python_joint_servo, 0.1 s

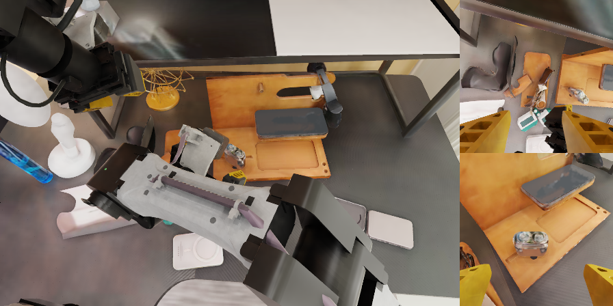R joints 65 140 120 -87 59 108, 306 53 111, 72 -49 -49, -55 -83 3, 85. L joints -9 88 93 -69 4 -26, 351 213 251, 42 -12 -90, 24 -94 24, 47. Camera 61 2 552, 52 6 -85, 7 -100 -3
right.servo_j([1.138, 2.450, 2.091, -1.523, 1.036, 1.888])
right.gripper.move(0.085)
left.servo_j([-0.150, 1.541, 1.622, -1.207, 0.072, -0.459])
left.gripper.move(0.047)

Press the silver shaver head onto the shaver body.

right.servo_j([1.146, 2.454, 2.120, -1.525, 1.034, 1.902])
right.gripper.move(0.086)
left.gripper.move(0.048)
